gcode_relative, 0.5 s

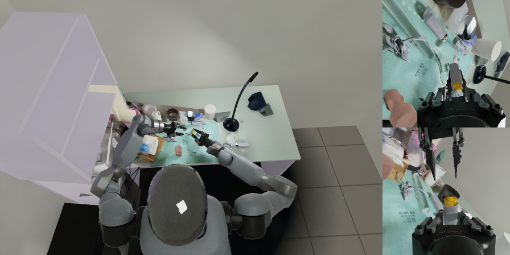R 594 -55 69, 76 60 -23, 60 -53 60, 29. L 565 -1 126, 19 -72 -67, 48 -53 70, 41. Camera -114 -34 1335, 50 -1 -86, -5 -100 -2

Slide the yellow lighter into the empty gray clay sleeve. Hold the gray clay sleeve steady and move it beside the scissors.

T1 G91 G1 X-20.6 Y-1.9 Z-5.0 A3.4 B14.9 C0.1 S0.6
T2 G91 G1 X-16.0 Y51.0 Z30.0 A8.2 B-9.0 C-6.4 S42.4
